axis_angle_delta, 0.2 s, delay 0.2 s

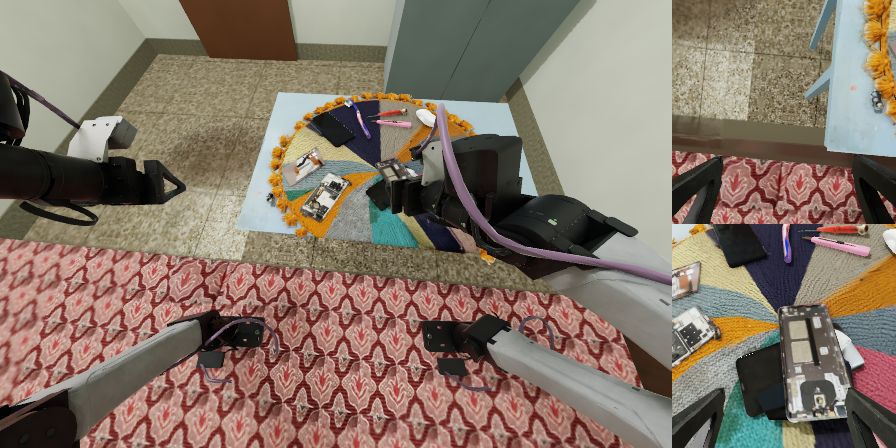R 326 -139 98, 71 24 -66, 27 -96 -5, 80. L 272 356 163, 44 -1 -90, 3 -100 2, 86. Camera 88 7 459, 36 3 -93, 2 -100 -2

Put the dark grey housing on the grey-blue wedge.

right position: -0.3 -1.6 0.6; rotation: 0.12 -0.92 0.37 8.0; gripper: 8.6
left position: 0.0 0.0 0.0; rotation: -0.46 0.89 -0.02 0.1; gripper: 8.6
